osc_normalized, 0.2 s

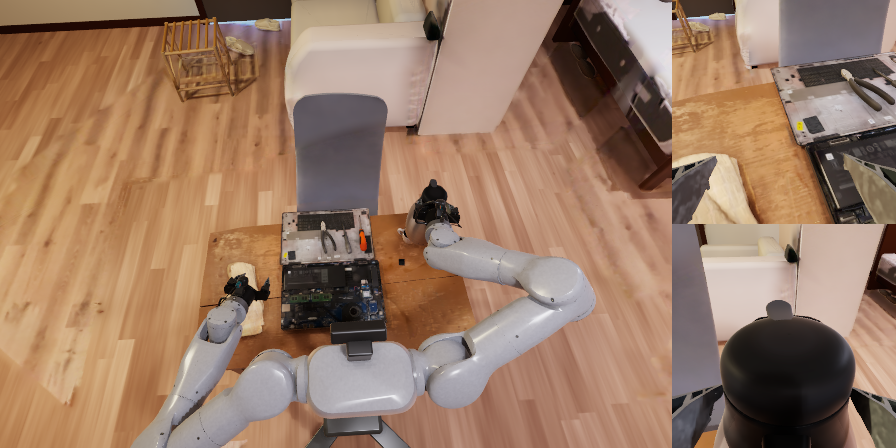R 532 -305 305, 88 -20 -43, -21 -98 2, 79. L 358 309 165, 80 -19 -57, -23 -97 0, 83. Camera -90 40 1285, 50 -1 -87, -6 -100 -2

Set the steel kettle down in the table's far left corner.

[-0.042, 0.135, 0.004, 0.006, 0.002, 0.223, 0.03, 0.000, 0.000, 0.000, 0.000, 0.000, 0.000, -1.00]
